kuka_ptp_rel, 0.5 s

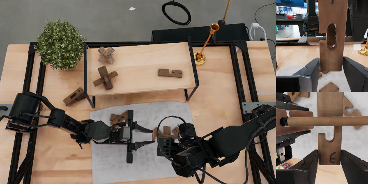R joints 27 95 72 -42 18 116, -118 -86 140, 12 49 -86, -4 -87 -50, 28. L joints -11 120 41 78 -10 1, -72 -31 120, -2 -100 -2, -100 2 0, 28. Camera -201 26 926, 35 -2 -94, -2 -100 1

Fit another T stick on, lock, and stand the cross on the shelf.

R: PTP_REL {A1 -2.71, A2 9.40, A3 16.67, A4 -17.74, A5 -5.77, A6 -0.73}
R: GRIP(0.0)
L: GRIP(0.0)
